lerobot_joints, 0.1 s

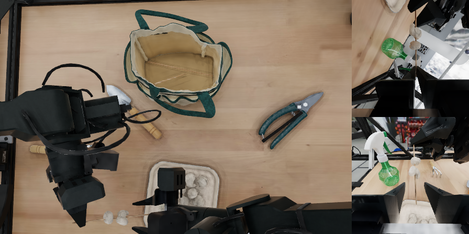R joints 15 125 75 25 14 6, -111 117 94, 0 91 -42, 100 0 0, 40. L joints 14 94 50 -63 72 -14, -108 208 155, -95 -14 -29, -18 -55 82, 1. Camera 4 -1 706, 12 8 -99, 0 -100 -8
{"right_j1.pos": 14.9, "right_j2.pos": 125.2, "right_j3.pos": 74.5, "right_j4.pos": 25.4, "right_j5.pos": 13.9, "right_j6.pos": 6.3, "right_grip.pos": 51, "left_j1.pos": 13.8, "left_j2.pos": 93.6, "left_j3.pos": 50.3, "left_j4.pos": -63.0, "left_j5.pos": 71.8, "left_j6.pos": -14.2, "left_grip.pos": 2}

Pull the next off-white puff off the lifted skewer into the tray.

{"right_j1.pos": 13.8, "right_j2.pos": 127.1, "right_j3.pos": 82.5, "right_j4.pos": 19.5, "right_j5.pos": 12.5, "right_j6.pos": 5.3, "right_grip.pos": 51, "left_j1.pos": 13.8, "left_j2.pos": 93.6, "left_j3.pos": 50.3, "left_j4.pos": -63.0, "left_j5.pos": 71.8, "left_j6.pos": -14.2, "left_grip.pos": 0}
